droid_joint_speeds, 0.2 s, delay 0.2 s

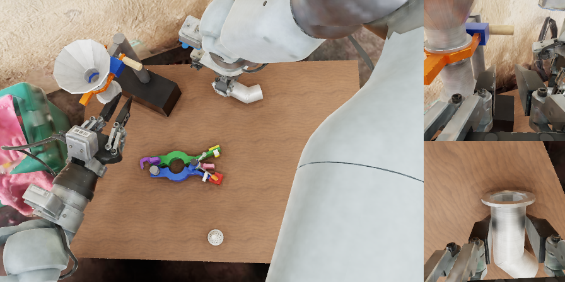R joints 24 74 -117 72 91 -27 -8, 499 -139 124, 9 6 -99, 90 -44 5, 34. L joints 46 -44 56 -109 -29 -19 -56, 403 41 305, 93 -33 -17, -34 -94 0, 20. Camera 147 -199 967, 26 11 -96, 3 -99 -11

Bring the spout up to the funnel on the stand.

[0.16, -0.37, 0.04, 0.30, -0.03, 0.32, -0.40, 0.80, 0.00, 0.21, 0.04, -0.24, -0.54, -0.22, 0.49, 0.64]
